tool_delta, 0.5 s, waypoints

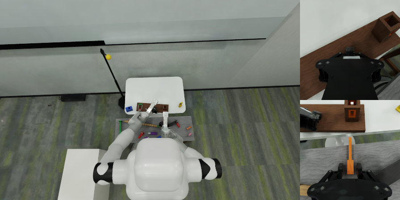R 100 1315 320, 4 83 56, 100 0 -7, 25. L 24 1344 467, 38 73 56, 83 0 -56, 0. Camera 1368, -2 93 38, 100 2 0

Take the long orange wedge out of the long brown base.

R505506467500500500501 L495499468500497499502
